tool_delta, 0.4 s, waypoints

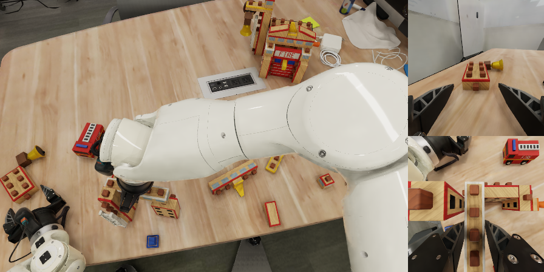R -167 614 208, -25 97 4, 19 1 98, 31. L -500 714 214, -68 26 68, 71 0 71, 89. Camera 744, 0 86 51, 100 0 0

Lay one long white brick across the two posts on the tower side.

R497494503499503500469 L500500500500500500501
